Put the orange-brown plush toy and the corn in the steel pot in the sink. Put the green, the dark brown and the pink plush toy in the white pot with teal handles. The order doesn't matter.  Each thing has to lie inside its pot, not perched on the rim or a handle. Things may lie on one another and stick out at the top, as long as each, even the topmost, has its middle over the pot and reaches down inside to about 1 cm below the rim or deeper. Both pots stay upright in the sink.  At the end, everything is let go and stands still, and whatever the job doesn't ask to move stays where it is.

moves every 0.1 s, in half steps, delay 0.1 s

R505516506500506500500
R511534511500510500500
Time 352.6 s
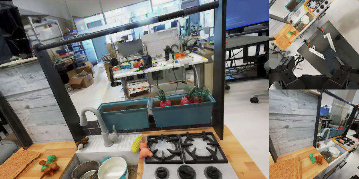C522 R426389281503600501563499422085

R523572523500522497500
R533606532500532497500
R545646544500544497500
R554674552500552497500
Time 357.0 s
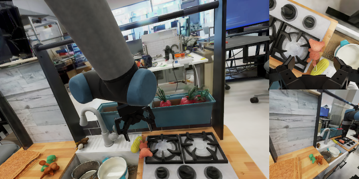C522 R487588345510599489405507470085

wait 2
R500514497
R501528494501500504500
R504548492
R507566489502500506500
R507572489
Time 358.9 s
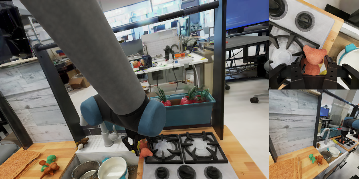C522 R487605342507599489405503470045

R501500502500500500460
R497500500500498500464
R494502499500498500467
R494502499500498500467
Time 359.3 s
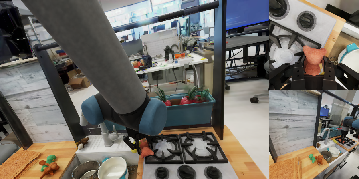C522 R488605343507599489405504470033

R494502499500500500467
R494502499
R494502499
R494502499
R494502499
R494502499
R496502498
R496502498
R491490492
R486480486
R466466476501502502490
R449454471502504503490
R418466483507512502490
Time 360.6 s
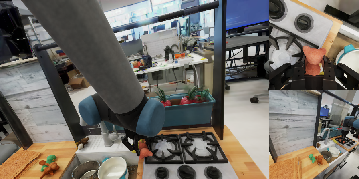C522 R486604341507599489404503471032

R392480496511518504490
R360504513514528504490
R336524525515534506490
R333540530516534508490
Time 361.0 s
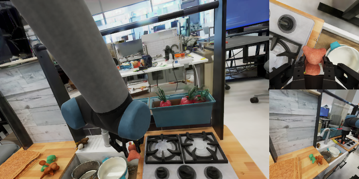C522 R474602339504600492403502478032

R335556530516534508490
R365568522512528506490
R394576517509522505490
R430568512507514502490
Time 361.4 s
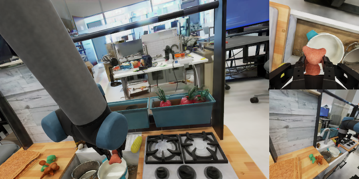C522 R455608343501600498400501491032

R458558508504508502490
R477538506
R487524503
R494512502
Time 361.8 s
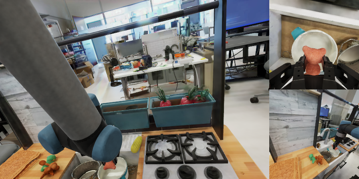C522 R449615344500600499400500496032

R496506501
hold
hold
hold
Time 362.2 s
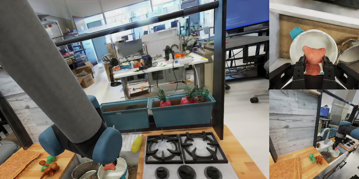C522 R448616344500600500400500496032

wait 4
R500508500500514500490
R497516500500528500490
R496540498500536500490
R496562498500540500490
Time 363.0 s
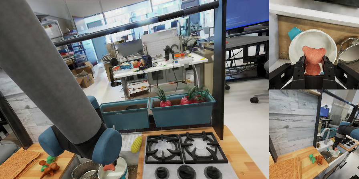C522 R448617344500600500400500501032

R496570498500530500490
R499572498500520500490
R499560498500512500490
R499546498
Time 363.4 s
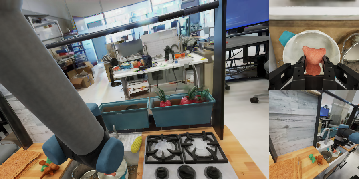C522 R448625344500600500401500514032

R499530498500502500519
R499518498500500500519
R500510500500500500519
R500506500500500500519
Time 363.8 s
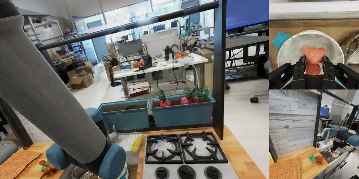C522 R448629344500600500401500516032

R500504500500500500517
hold
hold
hold
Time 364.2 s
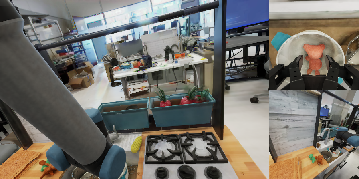C522 R448630344500600500401500516050

R500484500
R502466499
R503430500
R504398505
R512368509503502498500
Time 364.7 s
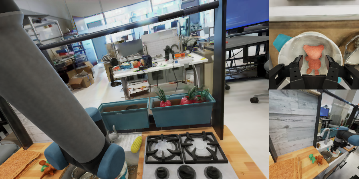C522 R447627343500600500401500516050

R520348512505504493500
R552346528515512483500
R583352541525518470500
R609370554533524461507
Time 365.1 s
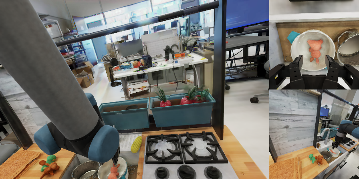C522 R449611344502600502402502518050

R627386561539528456507
R624410560538528458508
R616430557534526463508
R591456545526520472500
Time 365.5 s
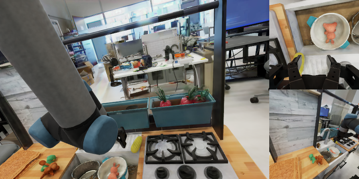C522 R462598350519597515405514529056

R567478534518514481500
R543492519510508487500
R526498510507504492500
R517498505503502495500
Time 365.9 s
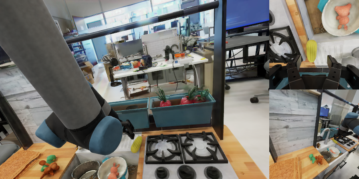C522 R471595355529593521409520536058

R510498503
R507498499
R506498501
R504498499
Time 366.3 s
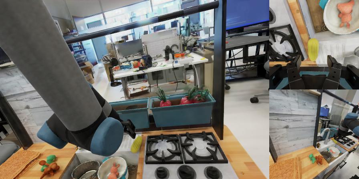C522 R472595355531593522409521537058

hold
hold
hold
hold
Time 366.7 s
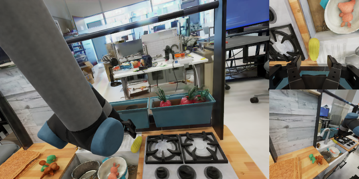C522 R473595355531592522410522537058

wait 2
R504514502500504500500
R509526505503506500500
R516548510504508499500
R522566515506510498500
R525572516503508498500
R526572517503506498500
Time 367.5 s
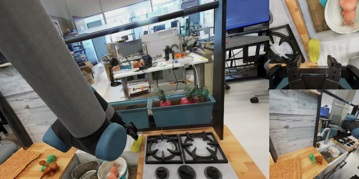C522 R474599356532592523411521540058

R524564514
R520556512
R515542509
R511532507
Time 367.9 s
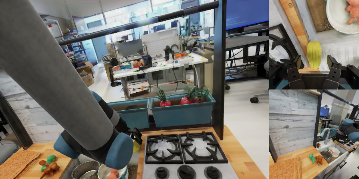C522 R477607358533591523412522542058

R507520505500500500460
R505514503500500500460
R503508500500500500460
R501506502
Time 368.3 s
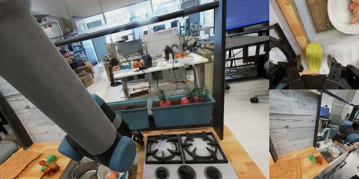C522 R478610359534591523412522542052

R500504500498500501460
R500502500498500501469
R500500500498500501470
R500500500498500501470
